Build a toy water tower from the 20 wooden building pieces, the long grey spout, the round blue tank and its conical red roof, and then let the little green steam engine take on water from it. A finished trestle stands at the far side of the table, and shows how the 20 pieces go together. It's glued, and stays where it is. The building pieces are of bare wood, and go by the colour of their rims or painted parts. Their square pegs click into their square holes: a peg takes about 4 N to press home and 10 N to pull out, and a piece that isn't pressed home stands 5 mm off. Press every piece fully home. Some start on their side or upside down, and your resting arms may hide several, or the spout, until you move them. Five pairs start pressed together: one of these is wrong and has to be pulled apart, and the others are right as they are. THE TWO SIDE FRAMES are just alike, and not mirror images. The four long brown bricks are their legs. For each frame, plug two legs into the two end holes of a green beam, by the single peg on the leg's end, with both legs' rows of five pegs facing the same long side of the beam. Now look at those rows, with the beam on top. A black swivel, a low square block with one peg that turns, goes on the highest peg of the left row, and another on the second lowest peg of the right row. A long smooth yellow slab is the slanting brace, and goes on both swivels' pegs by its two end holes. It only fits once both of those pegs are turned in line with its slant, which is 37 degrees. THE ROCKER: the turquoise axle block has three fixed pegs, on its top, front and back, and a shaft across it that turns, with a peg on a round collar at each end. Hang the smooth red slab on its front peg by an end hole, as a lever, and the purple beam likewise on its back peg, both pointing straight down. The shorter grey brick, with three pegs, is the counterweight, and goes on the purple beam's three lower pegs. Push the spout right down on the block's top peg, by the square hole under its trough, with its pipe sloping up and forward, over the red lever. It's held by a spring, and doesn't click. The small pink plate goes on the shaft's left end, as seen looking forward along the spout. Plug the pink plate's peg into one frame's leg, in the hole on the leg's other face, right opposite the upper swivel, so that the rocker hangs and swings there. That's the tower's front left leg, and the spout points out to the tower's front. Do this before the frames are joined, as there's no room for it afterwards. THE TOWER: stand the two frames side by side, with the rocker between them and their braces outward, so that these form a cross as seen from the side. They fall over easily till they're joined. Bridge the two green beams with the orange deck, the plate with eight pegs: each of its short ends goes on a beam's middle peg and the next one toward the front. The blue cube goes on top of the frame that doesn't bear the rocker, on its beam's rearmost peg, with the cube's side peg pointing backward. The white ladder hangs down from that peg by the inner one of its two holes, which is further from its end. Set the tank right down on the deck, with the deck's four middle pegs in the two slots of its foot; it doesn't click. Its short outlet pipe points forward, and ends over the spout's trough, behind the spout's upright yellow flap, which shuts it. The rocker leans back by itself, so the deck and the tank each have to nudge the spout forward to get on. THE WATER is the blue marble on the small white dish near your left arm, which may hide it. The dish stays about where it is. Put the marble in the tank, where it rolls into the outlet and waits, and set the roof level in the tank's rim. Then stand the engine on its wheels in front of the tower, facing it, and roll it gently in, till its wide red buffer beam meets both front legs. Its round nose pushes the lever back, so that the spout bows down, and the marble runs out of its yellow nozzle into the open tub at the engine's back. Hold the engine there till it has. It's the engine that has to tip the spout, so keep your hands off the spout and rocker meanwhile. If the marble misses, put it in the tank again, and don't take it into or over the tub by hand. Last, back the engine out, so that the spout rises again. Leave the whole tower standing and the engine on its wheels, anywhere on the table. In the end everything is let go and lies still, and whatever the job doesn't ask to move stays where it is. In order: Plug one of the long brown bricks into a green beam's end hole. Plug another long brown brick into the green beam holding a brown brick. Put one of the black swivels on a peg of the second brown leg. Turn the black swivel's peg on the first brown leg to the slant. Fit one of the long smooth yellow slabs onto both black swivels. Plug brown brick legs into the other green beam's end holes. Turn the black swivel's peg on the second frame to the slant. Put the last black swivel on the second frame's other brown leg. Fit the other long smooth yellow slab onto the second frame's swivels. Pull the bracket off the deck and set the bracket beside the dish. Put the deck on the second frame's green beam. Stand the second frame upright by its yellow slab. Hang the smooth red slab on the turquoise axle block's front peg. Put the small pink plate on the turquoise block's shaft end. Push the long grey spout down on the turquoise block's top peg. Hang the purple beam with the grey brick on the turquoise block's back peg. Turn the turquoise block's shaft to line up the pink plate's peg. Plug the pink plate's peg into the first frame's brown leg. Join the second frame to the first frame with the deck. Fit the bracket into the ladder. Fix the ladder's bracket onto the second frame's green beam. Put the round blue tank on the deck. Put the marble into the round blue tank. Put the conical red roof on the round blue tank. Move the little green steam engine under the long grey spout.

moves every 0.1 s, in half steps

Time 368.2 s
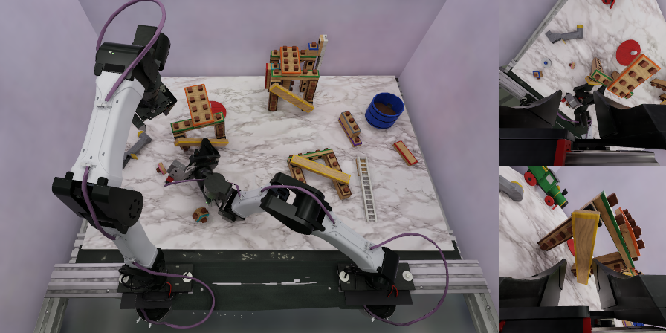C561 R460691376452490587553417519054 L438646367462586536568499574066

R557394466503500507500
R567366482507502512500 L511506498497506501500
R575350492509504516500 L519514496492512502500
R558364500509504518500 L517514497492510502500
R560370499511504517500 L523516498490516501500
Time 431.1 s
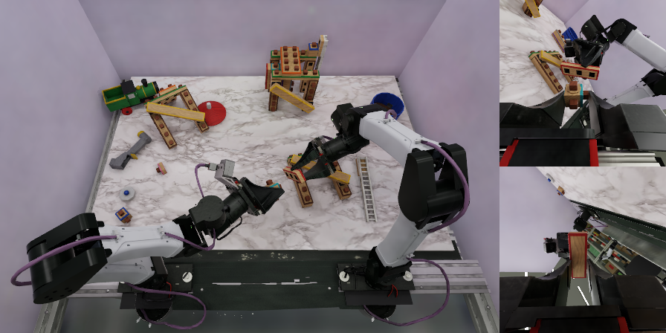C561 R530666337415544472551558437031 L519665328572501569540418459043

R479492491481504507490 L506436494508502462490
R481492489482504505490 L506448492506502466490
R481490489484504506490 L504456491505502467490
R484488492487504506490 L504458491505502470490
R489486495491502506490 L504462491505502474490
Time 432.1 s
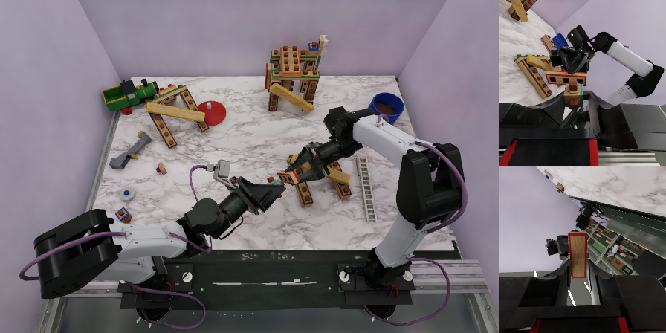C561 R526666335414541470549553431031 L520661328572490569529414458043

R499486497 L501474496504500486490
R501490498 L501474496505500489490
R502492497 L498478499504500491490
R502494497 L497486501
R502496497 L497492501
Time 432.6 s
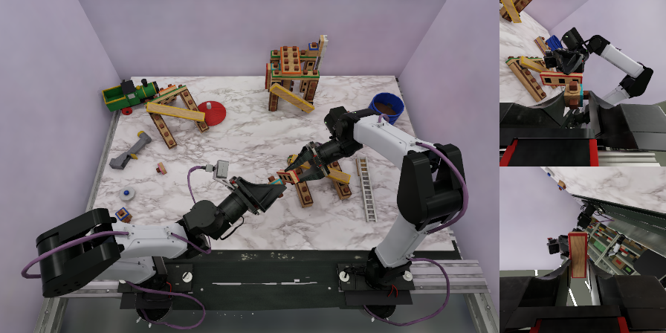C561 R526665335413539470548553430031 L520657327572485568523413456043

hold
hold
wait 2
R500502500 L504500505503500502490
R499500502 L509500508506502502490
L511500509
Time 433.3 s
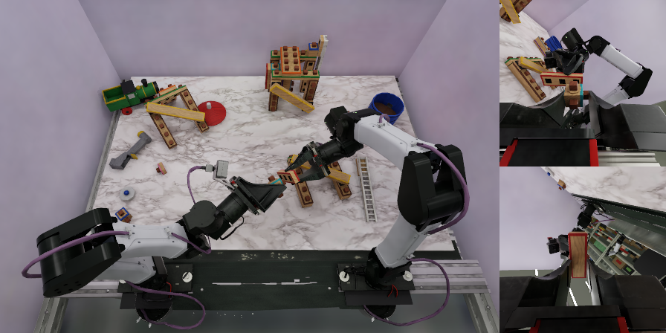C561 R526665335413539470548553430031 L521658327572485568523413456043

L514498512
L517492511
L517484511506502499490
L518482512506502499490
L518478512507502497490
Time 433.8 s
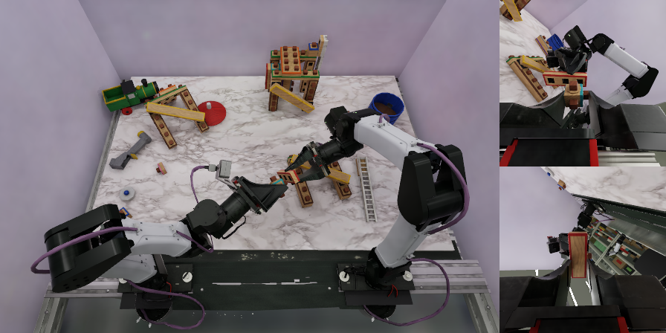C561 R526665335413539470548553430031 L522659328572486568524413457043

L520480513506502499490
L517482511506502499490
L513482509506502499490
L512484508
L512486508
L511486509
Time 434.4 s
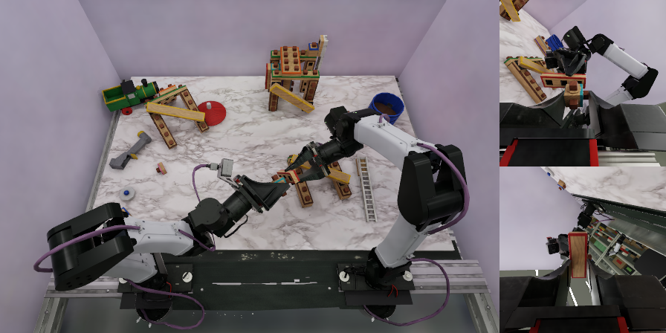C561 R526665335413539470548553430031 L523659329572486568524413456043

L509486508
L508486506
L506492502
L504496501
L504496501
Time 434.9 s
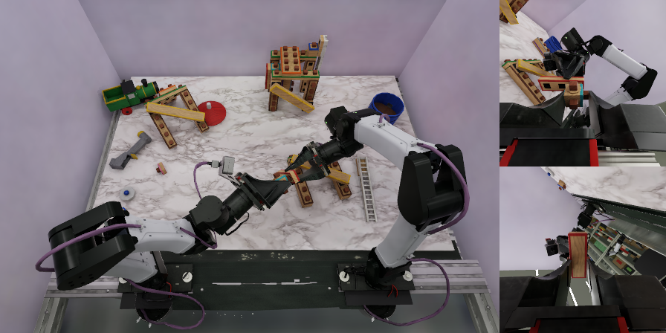C561 R526665335413539470548553430031 L524658330572484568524414455043

R502506504503500499490 L507486493503504495490
R503510507503502495490 L509474487504508491490
R503512507 L511470483505510489490
R503512507503500495490 L511468481503510488490
R503514507505500496490 L509470479503510488490
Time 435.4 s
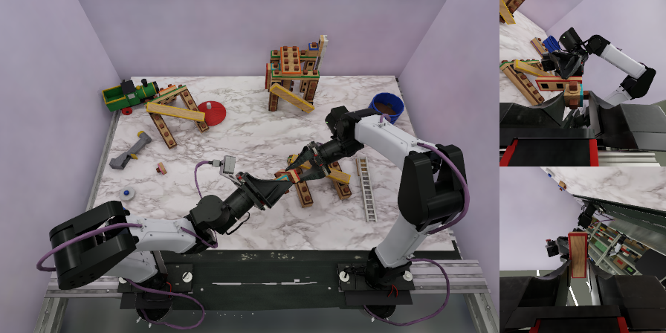C561 R527665335413539470548552429031 L524657329573483567523414454043

R502514508505500496490 L510466478503512488490
R502514508506500494490 L509464479504512486490
R502516508506500494490 L510462478504512486490
R501514506505500496490 L507470483503510488490
R501510503 L505474489504506491490
R500508500504498498490 L502478494503504492490
R498508499 L503480492503504492490
R498506499 L502484494502504494490
R498504499503498499490 L501490496501502496490
R498502496 L501496498499502497490
R498500496502498501490 L500500500498500499490
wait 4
R492498487497496501490 L508494503501498498490
R487496479493494500490 L515488510504496501490
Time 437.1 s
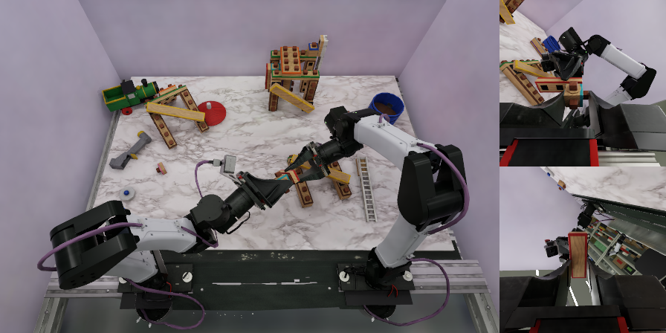C561 R526665335413539470548552430031 L525657330573483566523415453043

R484496473493492500490 L519490511506492499490
R483494467490492501490 L519490511505488496490
R485496468490492501490 L513484509502490497490
R485494468490492501490 L508476510500492500490
R483490467489492502490 L507472512499500502490
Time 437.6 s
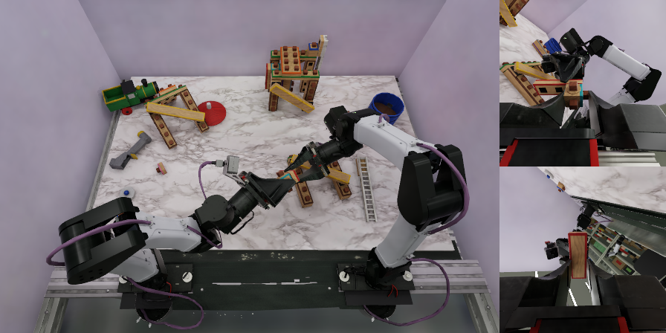C561 R526665335414540470549552430031 L526657331571484568525415454043

R483490467489492502490 L506470513499504502490
R484490466489490502490 L507478512502508497490
R484492466489490502490 L507484512504508493490
R484492466490490501490 L507488507507504490490
R484494463490490501490 L509494504506498487490
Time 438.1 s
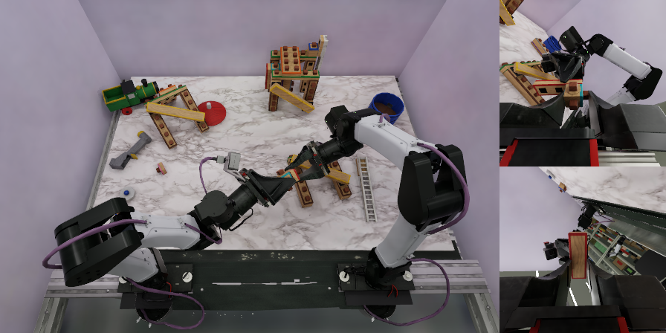C561 R526665336413540471548553430031 L526657331573485566525416453043

R482492462489490502490 L507486500504496491490
R479488460488488504490 L504476498502496494490
R486486471489492505490 L497478498501496496490
R492490480492496504490 L494482494
R496492488495498504490 L493484496
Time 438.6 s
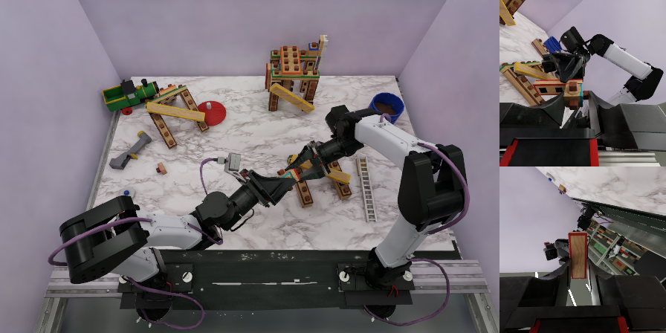C561 R527666336414541471548553430031 L527658332573484567525416453043

R499492494495500504490 L492488494501496496490
R503494499498502503490 L490490493
R507494504 L488492492
R509494508501504503490 L487494491
R511496512502506504490 L488494489
R509496511 L487494491
R508496510 L487494491
R504494505499502504490 L487494491
R500492500 L488492492
R500494500 L488492492
R502494501 L488492492
R505494503 L490494493
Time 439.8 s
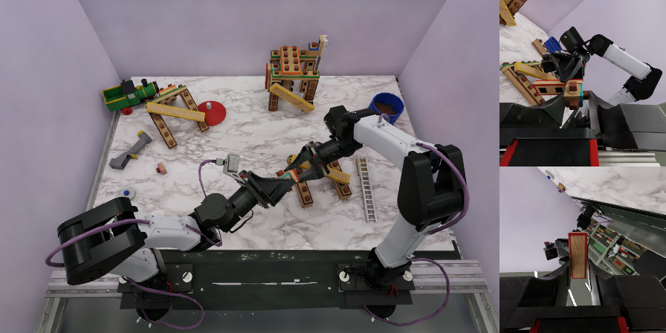C561 R526665335414541470549553430031 L526658331572484567525415453043

R507494504 L495494497
R509496508 L496496499
R509496508 L497496501
R509496508 L497496501
R509496508 L497496501
R509496508 L497496501
R509496508 L497496501
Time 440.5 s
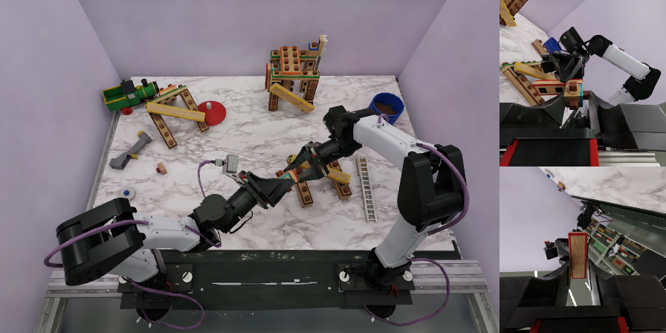C561 R526665335414540470549553430031 L526657331572483567524415453043

R510498507
R508500506
R508500506
R508500506
R508502506 L497500501499500502514
R508502506 L497502501499500502509
R508502506 L498502499499500502509
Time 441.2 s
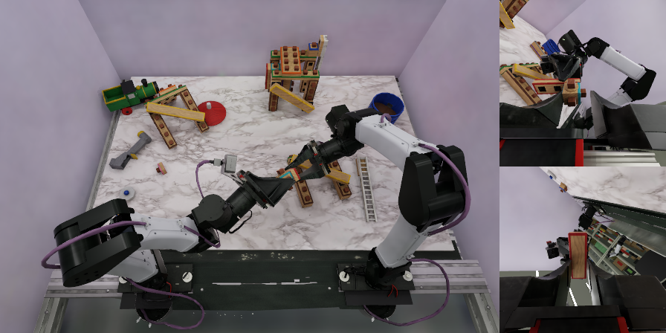C561 R526665336413540472547553430031 L525656330571481567523415452052

R503502499 L502510501
R497506493 L506514502
R497506493 L506512502
R497504493 L506512502
R498504496 L507512500
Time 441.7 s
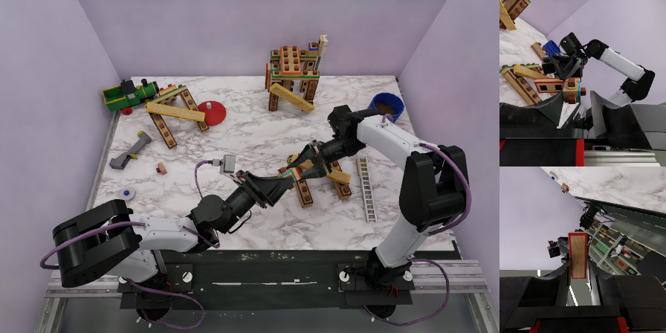C561 R527665336412539473546553429031 L525655331571481568524415452052

R499502497 L507512500
L506510499
L504510501
L504508501
L503506502
L503502502
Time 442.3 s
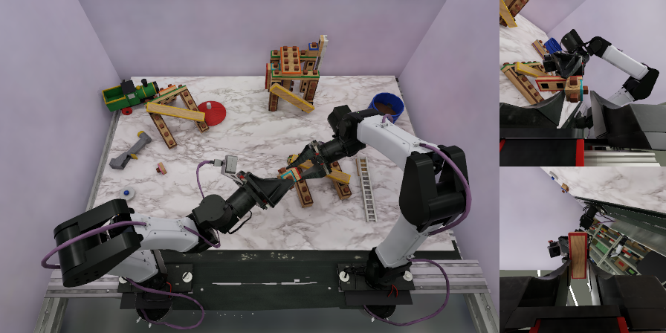C561 R527665336412539473546553429031 L525657330572483568525415453052

hold
L502494501
L500494500
L500494500
L499496502
L499496502
L499496502
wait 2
L490498493
L482500488
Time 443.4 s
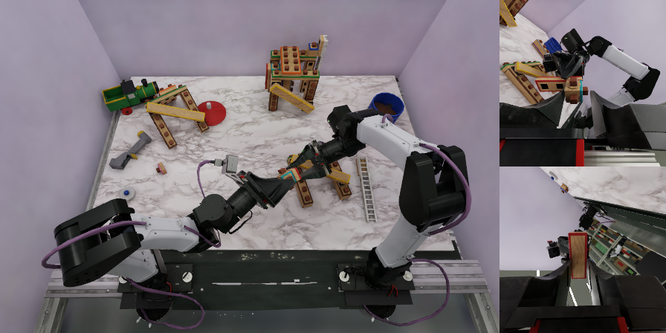C561 R527665336412540473546553429031 L525657331572483568525415453052

L473500482
L464506478
L461512476
L462514477
L465514477
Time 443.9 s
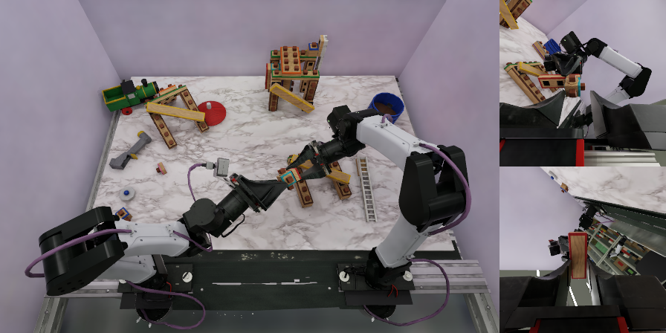C561 R527665336412540472546553429031 L520655328571481567523415452052

L467516478
L456508473
L442506471497500508500
L436514488491494513500
L438532507483490518500
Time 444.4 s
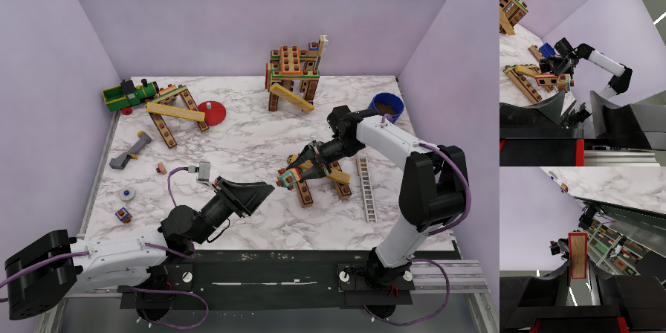C561 R527665336412540472546553429031 L511647323570476567518416450052

L455576542470486531500
L466608569461482541500
L482600560464486536500
L484582557463488531500
L480568556463488523500
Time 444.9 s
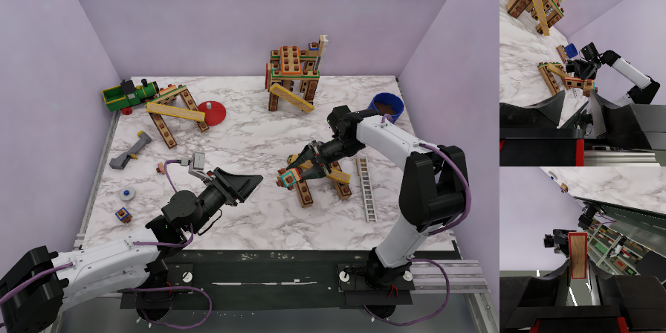C561 R527665336412540472546553429031 L505659334564500577538413469052

L477550549470488516500
L468552551468484515500
L464560551463484516500
L467550543470486513500
L458548544466482511500
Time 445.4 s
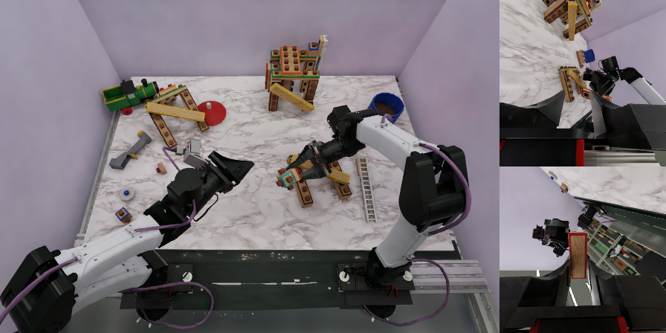C561 R527665336412540472546553429031 L499666345554519582547412489052

L453554541463482512500
L461544534470484509500
L452546536466482508500
L447550532462480506500
L431552538458474506500
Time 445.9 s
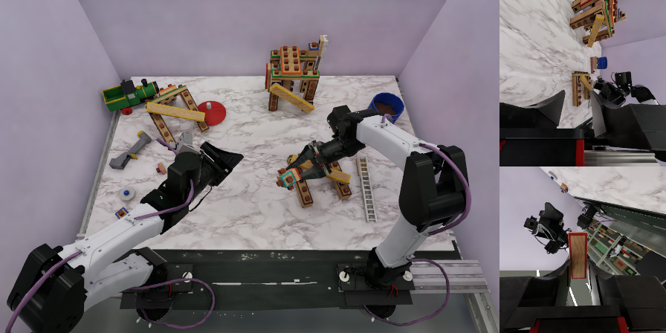C561 R527665336412540472546553429031 L490672353543537583550414512052

L425554537455472503500
L425556527453472502500
L423554521451472501500
L424552517451472498500
L422550513452470497500
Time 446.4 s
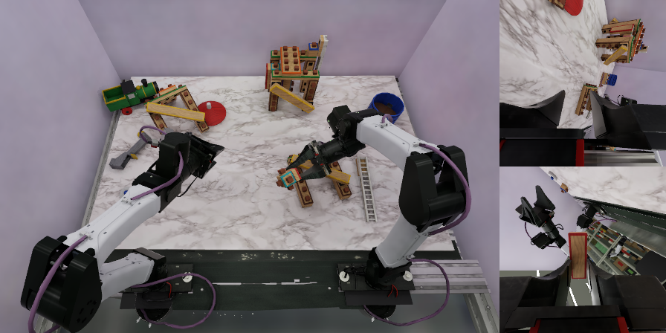C561 R527665336412540472546553429031 L475679362527557578545421542052

L422548508453470495500
L425546505452470492500
L426544503453470491500
L427542502453468491500
L428540496454468489500
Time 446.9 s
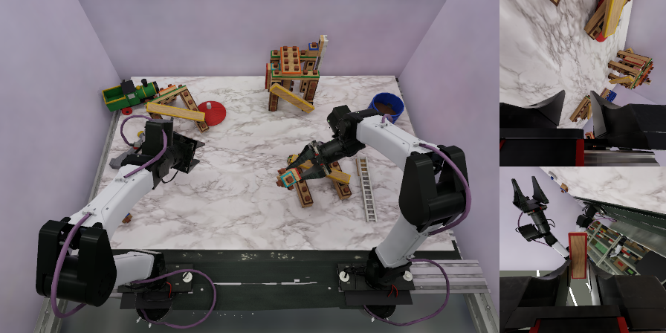C561 R527665336412540472546553429031 L461684366515574566529433568052

L429538491454468486500
L428536488455466485500
L429534484455466485500
L432532479456466483500
L433530475454466482500
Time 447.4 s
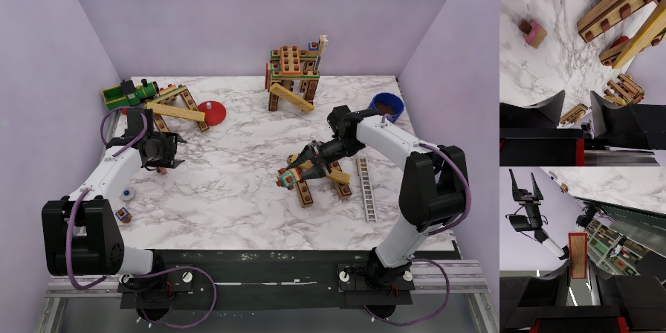C561 R527665336412540472546553429031 L446688368510586551507449585052

L435528471456464480500
L437528468457464478500
L441526463458464477500
L440524460458464477500
L443522460457464474500
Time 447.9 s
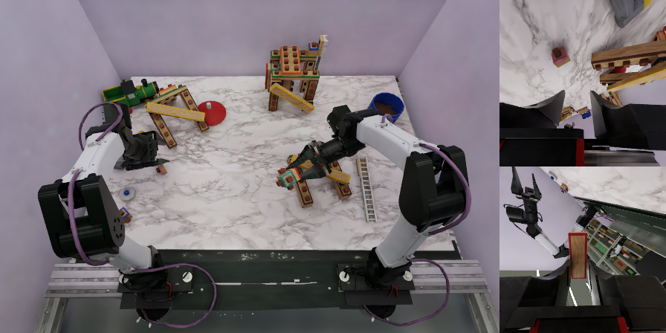C561 R527665336412540473546553429031 L432691368510593535481467592052

L447520457457464474500
L467518459466474480500
L476516457468476479500
L481514456470476480500
L475512462471476478500
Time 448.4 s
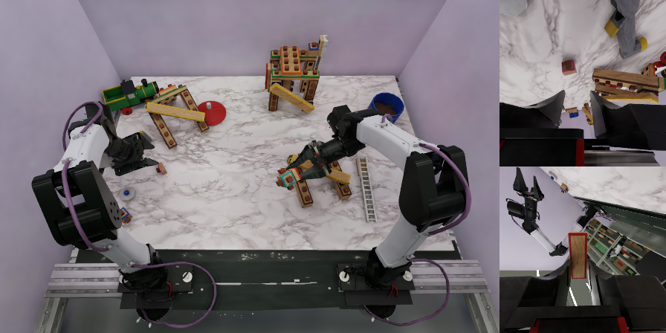C561 R527665336412540473546553429031 L424692365515596524463483591052

L482520466473478482500
L495526468477484485500
L505528470480488487500
L506528473483488486500
L505530474482488488500
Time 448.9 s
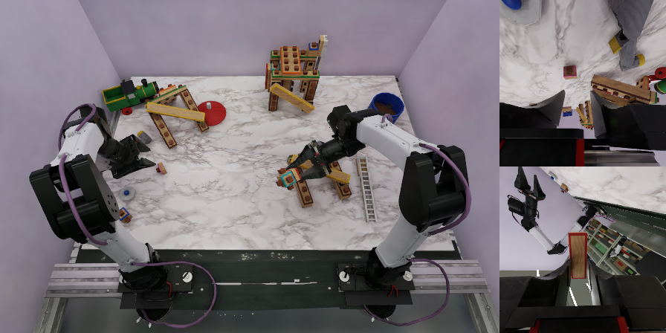C561 R527665336412540473546553429031 L421694365518596520455490589052

L503534473482488488500
L503532473482490488500
L503526473485492490500
L505520474487494491500
L505516474488494492500
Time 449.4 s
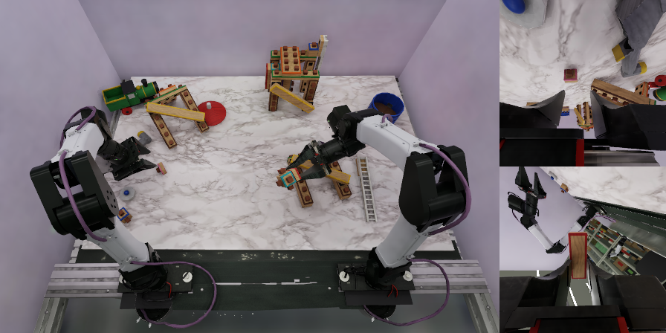C561 R527665336412540473546553429031 L421697364520596518452494587052

L505516474488496492500
L505516474487496494500
L508516474489496495500
L508514477491498496500
L508510481492498497500
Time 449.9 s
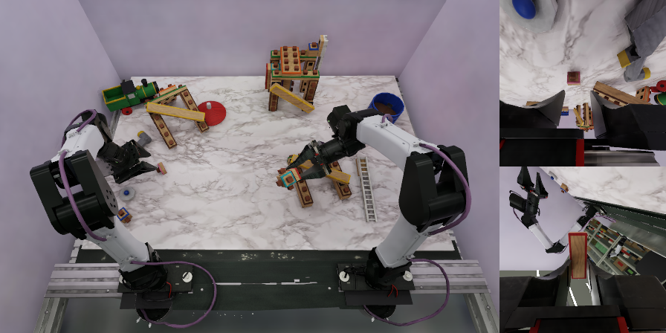C561 R527665336412540473546553429031 L421699362522596515450498587052

L504500491
L499498497
hold
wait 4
L511512502
L519524503
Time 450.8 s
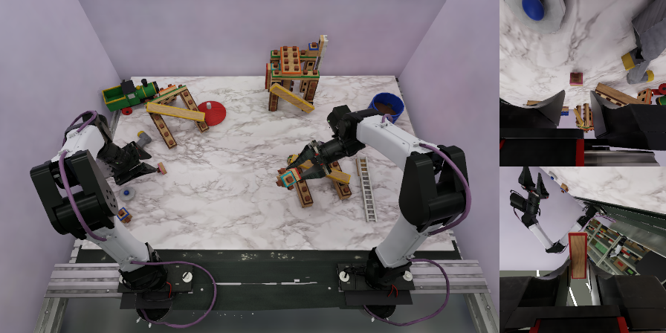C561 R527665336412540473546553429031 L422699361523596513450500586052

L521528504
L520528513
L517524521505502503500
L517524521
L514522519
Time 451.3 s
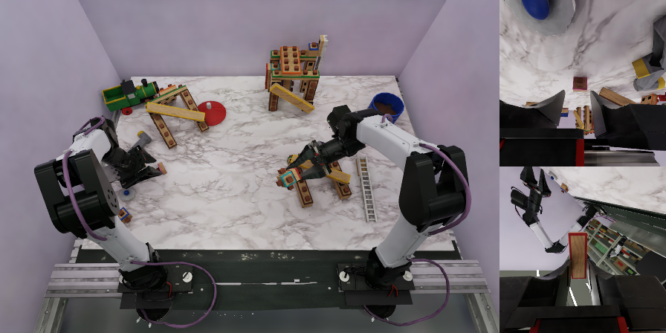C561 R527665336412540473546553429031 L425704360523596512448502586052

L512524515
L512524515
L512526515
L513526516
L512524515
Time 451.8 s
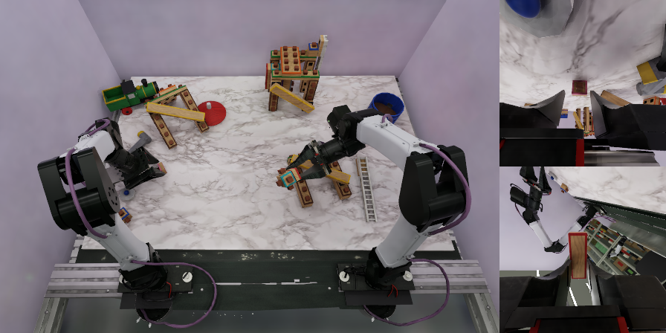C561 R527665336412540473546553429031 L426707361523596512448502585052

L510518514
L508512510
L508510510
L506510509
L506510509
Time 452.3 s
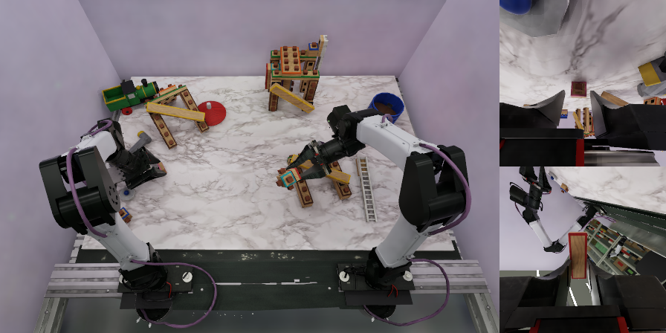C561 R527665336412540473546553429031 L427708362523596513448501586052

L506508506
L502506504
hold
hold
L500500500500500500460
